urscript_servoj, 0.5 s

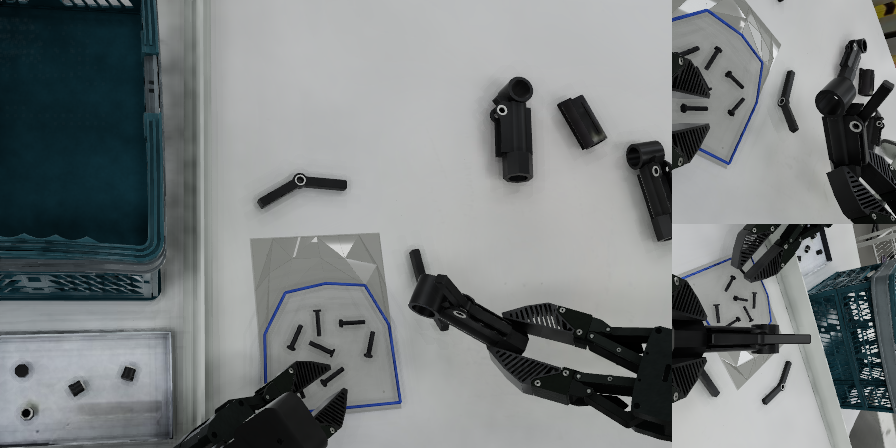R joints 5 -38 14 -97 -11 10 46, 396 -160 100, 38 74 -55, 88 -47 -3, 30. L joints -23 42 -71 -93 32 6 0, 365 1 34, 44 -70 -56, -84 -54 0, 21. Camera 295 193 846, 26 -25 -93, -6 -97 24
servoj([0.0950, -0.6632, 0.2525, -1.6930, -0.1987, 0.1733, 0.7942]) # right
rq_move(183) # right
servoj([-0.3941, 0.7356, -1.2426, -1.6244, 0.5663, 0.1052, -0.0070]) # left
rq_move(206) # left

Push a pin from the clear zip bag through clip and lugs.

rq_move(255) # right
servoj([-0.3991, 0.6844, -1.2473, -1.5396, 0.5498, 0.0746, -0.0240]) # left
rq_move(205) # left
